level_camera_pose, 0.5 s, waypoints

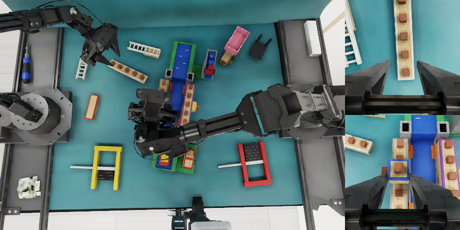R -45 687 189, 11 67 74, 99 1 -16, 31. L -216 735 364, 40 89 -23, -49 0 -87, 40. Camera 800, 0 98 21, 100 0 0
R489672297511567574599501484031 L446684341540589477451500413040

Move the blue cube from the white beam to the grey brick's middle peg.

R489673297511567573599501484016 L446684341540589477451500413042
